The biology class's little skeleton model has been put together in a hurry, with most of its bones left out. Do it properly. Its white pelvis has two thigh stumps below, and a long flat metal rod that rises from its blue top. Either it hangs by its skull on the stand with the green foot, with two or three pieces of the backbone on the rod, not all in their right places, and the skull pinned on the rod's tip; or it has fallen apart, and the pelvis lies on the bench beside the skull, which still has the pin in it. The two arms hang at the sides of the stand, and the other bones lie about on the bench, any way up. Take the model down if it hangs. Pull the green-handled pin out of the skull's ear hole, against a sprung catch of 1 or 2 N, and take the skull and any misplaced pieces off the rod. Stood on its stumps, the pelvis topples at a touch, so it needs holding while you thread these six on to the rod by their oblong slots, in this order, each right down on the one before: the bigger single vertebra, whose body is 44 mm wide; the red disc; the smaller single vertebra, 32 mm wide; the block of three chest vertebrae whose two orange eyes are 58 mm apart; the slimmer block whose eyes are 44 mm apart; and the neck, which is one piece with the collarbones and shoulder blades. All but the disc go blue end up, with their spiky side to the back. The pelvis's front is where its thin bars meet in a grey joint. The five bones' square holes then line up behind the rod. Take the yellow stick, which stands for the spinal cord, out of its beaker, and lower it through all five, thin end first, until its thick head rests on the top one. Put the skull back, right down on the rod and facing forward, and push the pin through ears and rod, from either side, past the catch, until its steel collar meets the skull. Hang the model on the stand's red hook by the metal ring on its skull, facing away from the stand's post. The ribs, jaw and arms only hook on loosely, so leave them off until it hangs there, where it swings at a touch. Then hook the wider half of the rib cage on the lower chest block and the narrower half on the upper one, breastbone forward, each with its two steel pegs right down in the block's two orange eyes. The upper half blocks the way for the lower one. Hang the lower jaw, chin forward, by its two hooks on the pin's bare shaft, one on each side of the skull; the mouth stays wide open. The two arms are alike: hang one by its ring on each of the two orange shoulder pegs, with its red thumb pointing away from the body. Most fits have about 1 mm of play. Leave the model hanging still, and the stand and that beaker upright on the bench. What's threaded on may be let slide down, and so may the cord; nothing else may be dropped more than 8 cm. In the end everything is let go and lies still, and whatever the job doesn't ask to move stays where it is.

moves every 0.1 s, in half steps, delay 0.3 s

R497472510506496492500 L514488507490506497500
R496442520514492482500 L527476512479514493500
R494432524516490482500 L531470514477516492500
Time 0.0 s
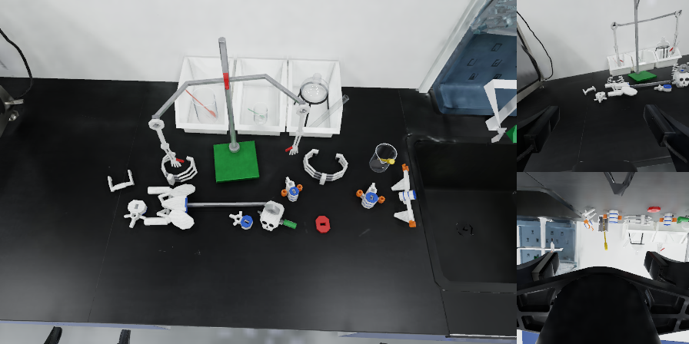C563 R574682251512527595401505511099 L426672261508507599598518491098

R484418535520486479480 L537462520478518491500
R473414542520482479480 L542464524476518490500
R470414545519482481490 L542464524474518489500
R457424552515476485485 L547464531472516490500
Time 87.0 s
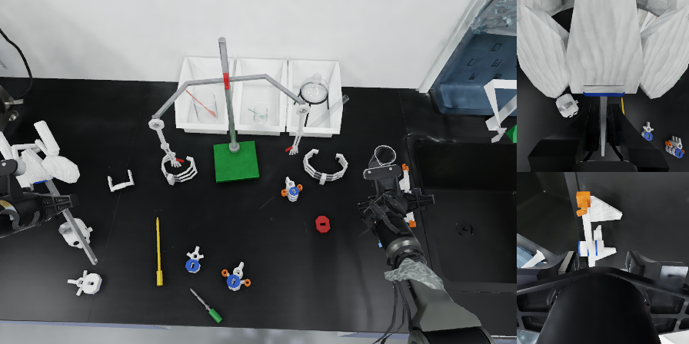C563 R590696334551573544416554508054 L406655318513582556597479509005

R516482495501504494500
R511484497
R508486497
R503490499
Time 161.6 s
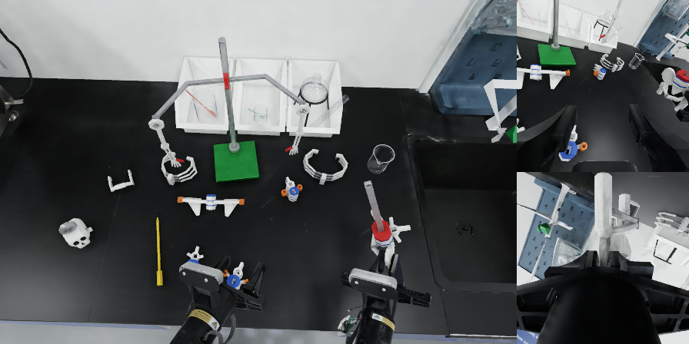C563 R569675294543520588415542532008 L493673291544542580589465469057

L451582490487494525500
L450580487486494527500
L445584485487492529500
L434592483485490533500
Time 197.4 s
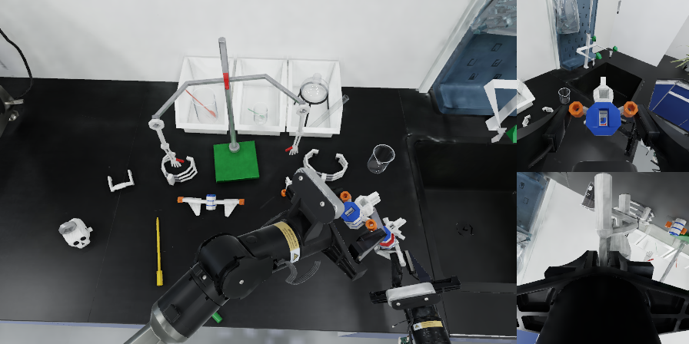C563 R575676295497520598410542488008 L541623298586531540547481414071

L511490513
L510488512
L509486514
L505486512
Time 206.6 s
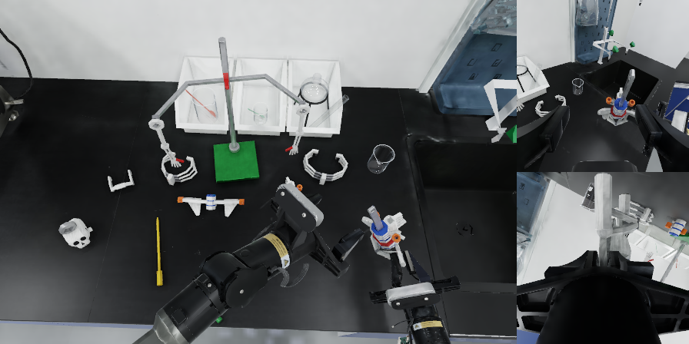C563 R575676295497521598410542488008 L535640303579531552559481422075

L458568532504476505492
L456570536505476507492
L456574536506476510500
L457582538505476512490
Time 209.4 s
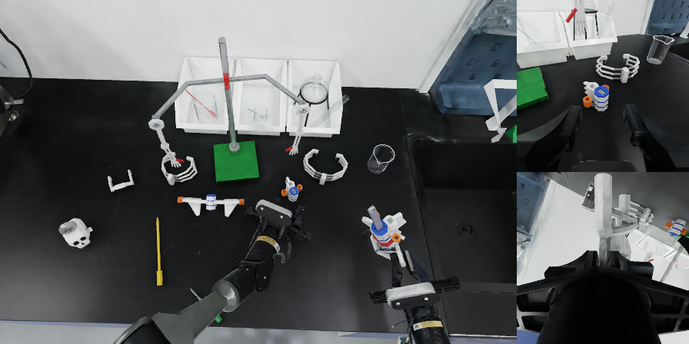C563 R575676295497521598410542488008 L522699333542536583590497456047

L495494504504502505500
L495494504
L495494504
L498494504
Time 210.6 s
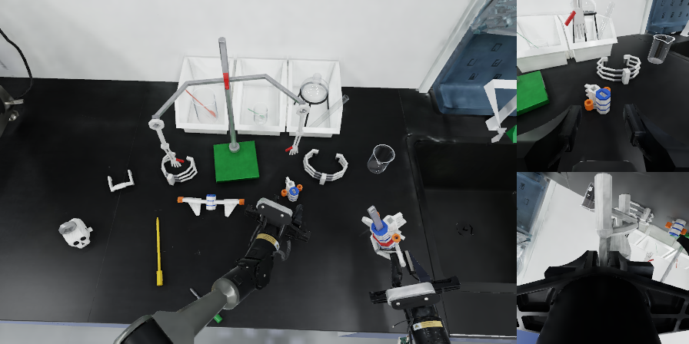C563 R575676295497521598410542488008 L521699334542535584589500455047

L513518532
L512520524
L509516521
L509514518
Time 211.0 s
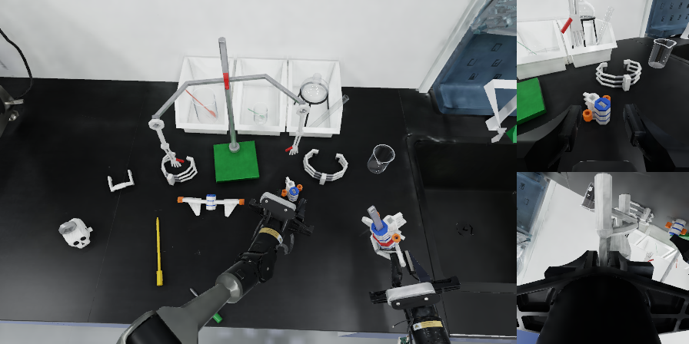C563 R575676295497521598410542488008 L523698338543533584589501454047

L508512515
L506510514
L507510513
L507508513
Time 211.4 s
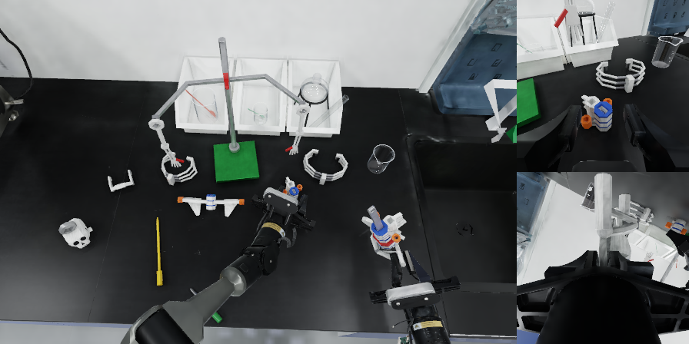C563 R575676295497521598410542488008 L525700342542533584589502455047

L507506508
L504506505
L504504502497502496460
L503502499497502496460
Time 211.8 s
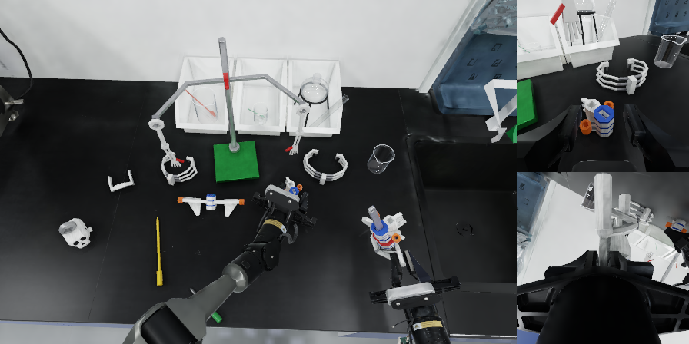C563 R575676295497521598410542488008 L526701344542533584589502455047

L503502499497500496469
L503504499496500498478
L503502499496500498478
L503502499496500498478
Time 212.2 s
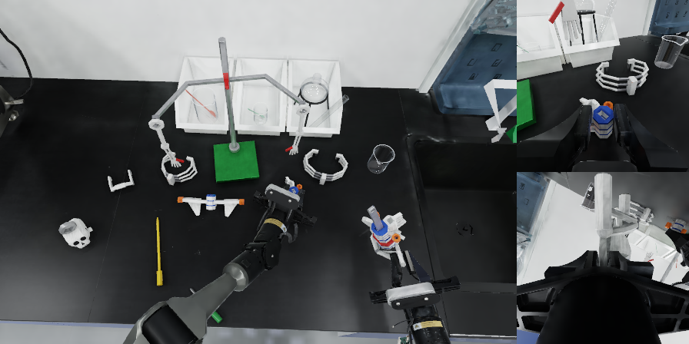C563 R575676295497521598410542488008 L526702344542533584589501455023

hold
hold
hold
hold
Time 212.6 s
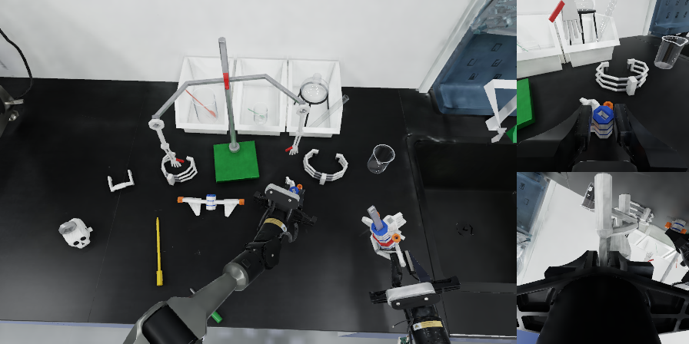C563 R575676295497521598410542488008 L526702344542534584589500455023

R502500501500496500492 L500482500
R504500502500494500492 L500462500
R504500505500486500492 L502434496504504497490
R505502507500482500492 L504408493510508494490
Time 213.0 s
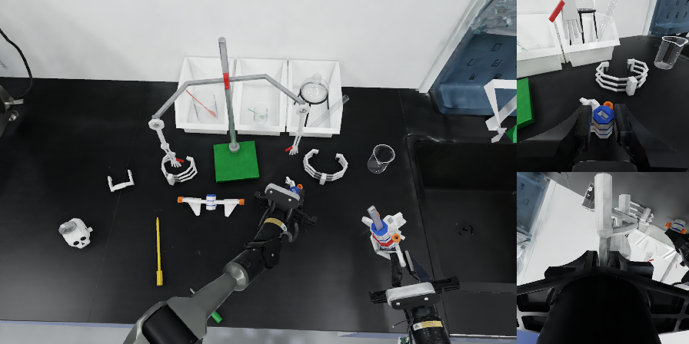C563 R575676295497521598410542488008 L527702344543534584589500455023

R504502505499484502492 L505412496511506492490
R503504504499484502492 L505410491514508491490
R507504504499484502492 L506412485515512492490
R509504505499484502492 L508404480516516491490
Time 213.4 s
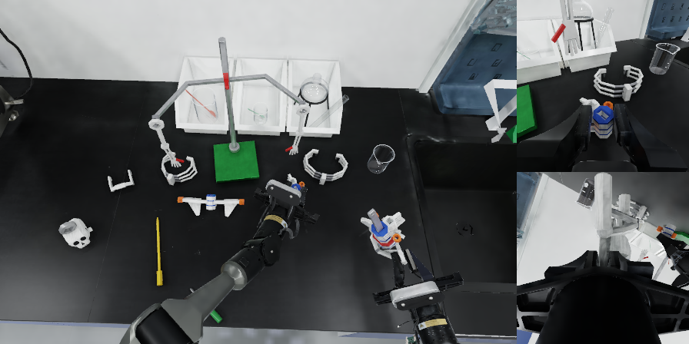C563 R575676295491521597411543483008 L527697344544534583588499453023

R507504504499484502492 L510398473517518489490
R507506504498484504492 L510396469517520489490
R509506505498486504492 L511396467517520489490
R510506503498490504492 L512400461517520489490
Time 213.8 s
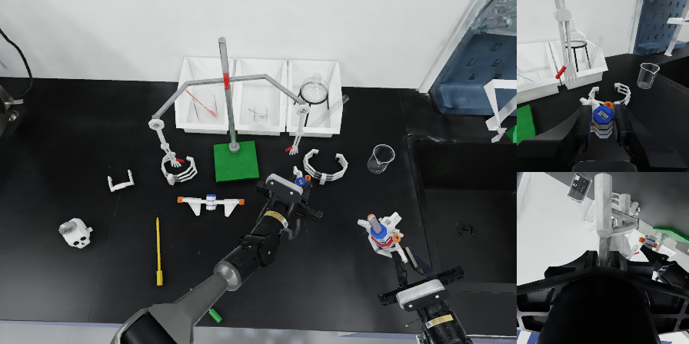C563 R575676296479520596414543472008 L529683342552526581585498447023

R510506503498494504492 L512402456517522489490
R510506503 L511404454517524489490
R511506501 L511404449515526488490
R511506501497504505492 L510404447514526487490
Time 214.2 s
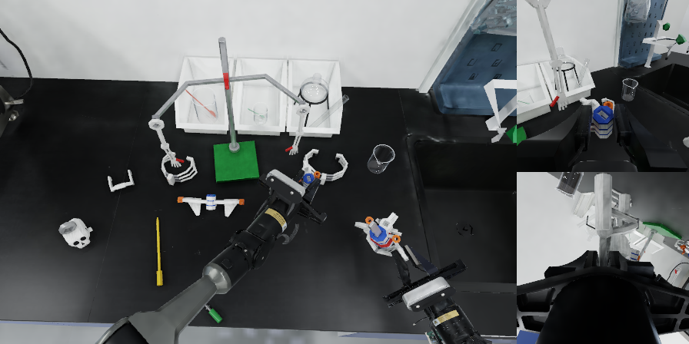C563 R575676297469520593418544464008 L532669337562519576578499437023

R512506502497506505492 L514406444515526485490
R511506501497504505492 L516406440515528485490
R506504501 L516408439513530484490
R506502501 L514412439510530485490
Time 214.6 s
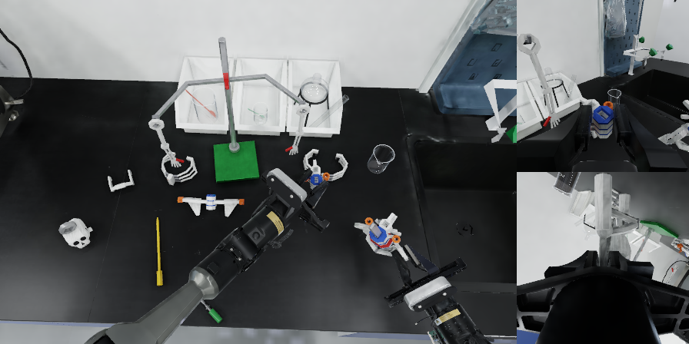C563 R575676297468520592418543462008 L533657329572513568569501427023

L514414439509530487490
L514414439508530489490
L516414440508530489490
L513412441507530488490
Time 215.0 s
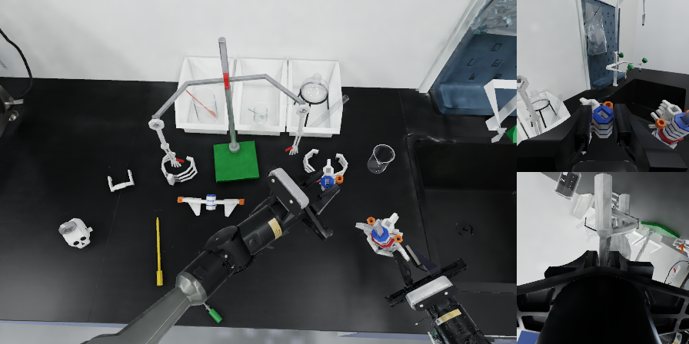C563 R576677297468521593417542462008 L536644321582505558558504418023

L512414443507528488490
L510418447504526488490
L507420447503526490490
L506422449503526490490
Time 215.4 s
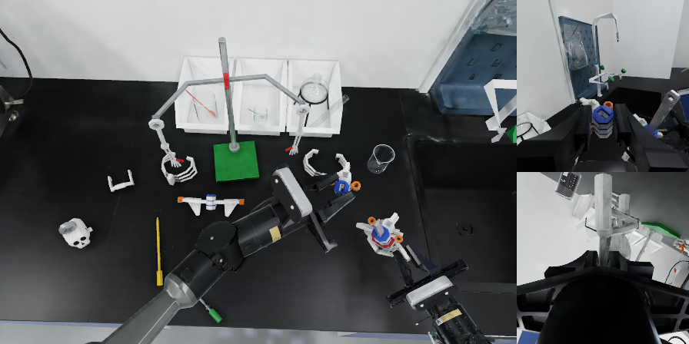C563 R576677297468521593417541462008 L539631312590498543543508410023

L505424453500524491490
L505432453501524494490
L505440455498522495490
L505448464497518496490
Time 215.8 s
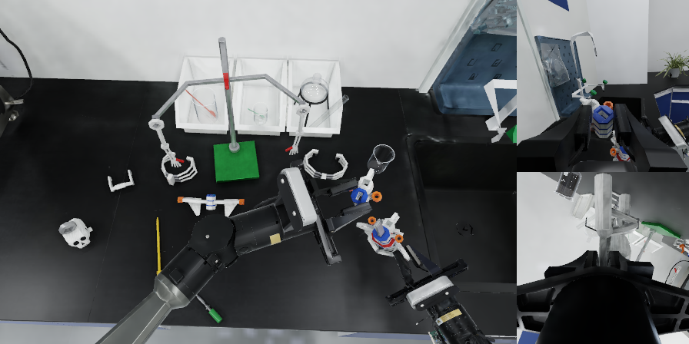C563 R576676297469521593417541463008 L541618302596494526526513405023

L503462481494510495490
L511488501489504494490
L517510516487500495490
L520518522487496495490
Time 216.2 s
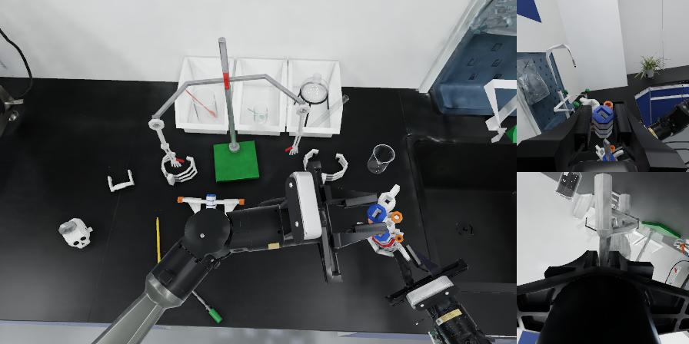C563 R576676297469521593417541463008 L543609292599494509510519402023

L520522526485494494490
L516514526486494493490
L516512526487492491490
L515512528485492490490
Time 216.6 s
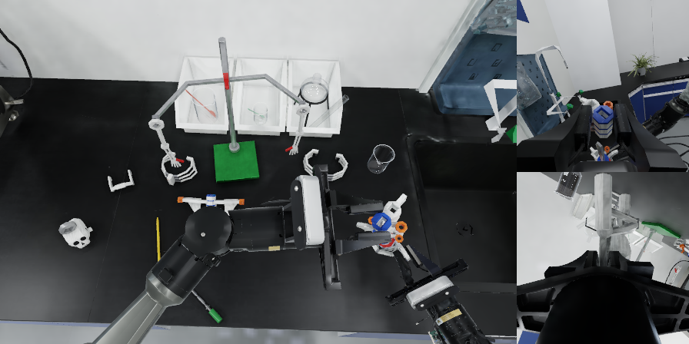C563 R576676297469521593417541463008 L543609288600496503503521402023

L516514529485490490490
L517518532482490491490
L515514531482490491490
L513510532482490491490
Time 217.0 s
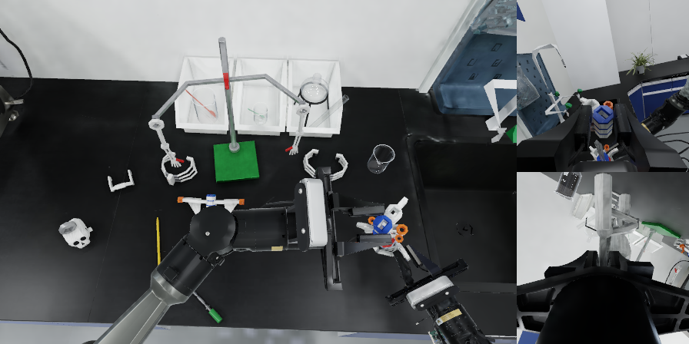C563 R576676297469521593417541463008 L544611288600497501502523403023

L509504530482490491490
L509502530483490489490
L507500529483490489490
L507500529483490489490
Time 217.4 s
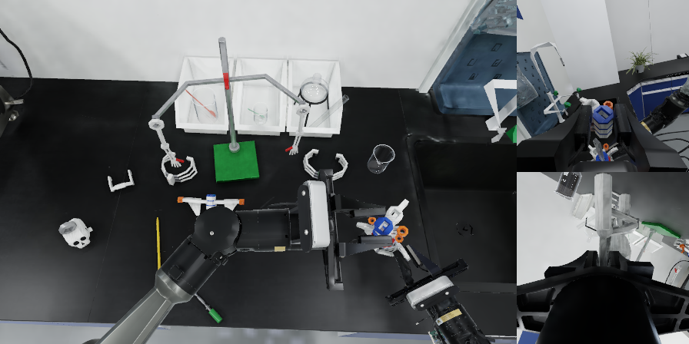C563 R576676297469521593417541463008 L546613288600497501501523403023

L507500526484490492490
L503498520488492493490
L502496510493496496490
L499496502
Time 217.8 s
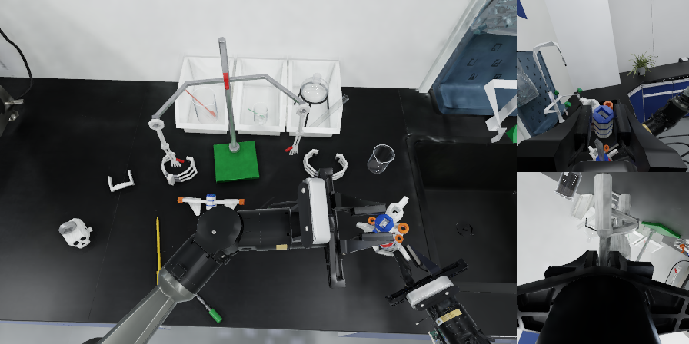C563 R576676297469521593417541463008 L546613290600495503504520402023

L499496497
hold
hold
L493500501500498500490
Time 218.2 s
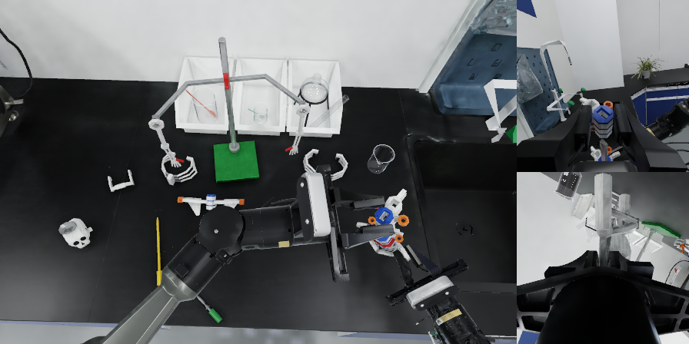C563 R576676297469521593417541463008 L547613292600493506507516402023

L487502502
L482502504498496499490
L478494502
L485490499
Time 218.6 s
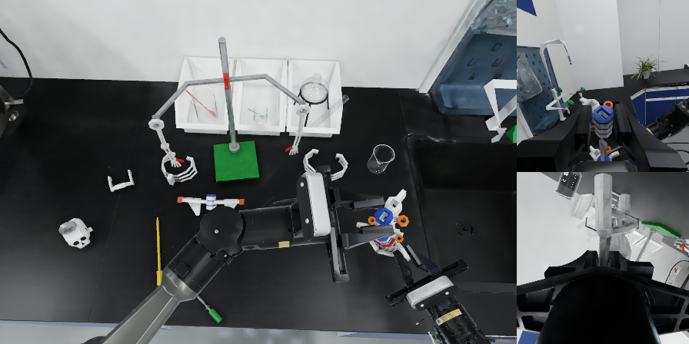C563 R576676297469521593417541463008 L547615293600494506507514401023

L489490499
L493494501
L496496500
L494494499
